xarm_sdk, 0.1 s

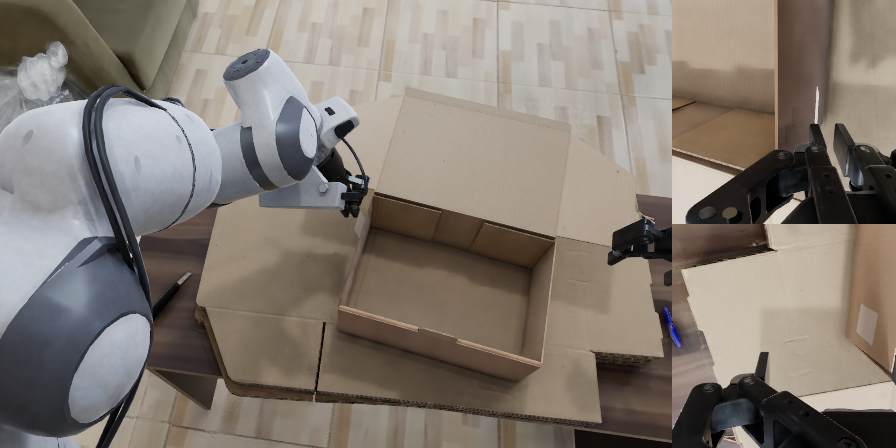R 423 -353 238, 3 19 -98, 15 97 19, 88. L 512 87 157, -5 -41 -91, 13 90 -42, 14. Camera 59 49 966, 46 6 -89, 14 -99 0
right.set_servo_cartesian([423.1, -353.1, 238.0, 168.9, -0.1, 171.1])
right.set_gripper_position(849)
left.set_servo_cartesian([511.8, 87.0, 157.4, -155.3, 0.4, 171.8])
left.set_gripper_position(135)

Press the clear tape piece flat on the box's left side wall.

right.set_servo_cartesian([423.1, -353.2, 237.8, 168.8, 0.0, 171.1])
left.set_servo_cartesian([509.7, 103.3, 156.4, -152.4, -0.3, 170.8])
left.set_gripper_position(128)
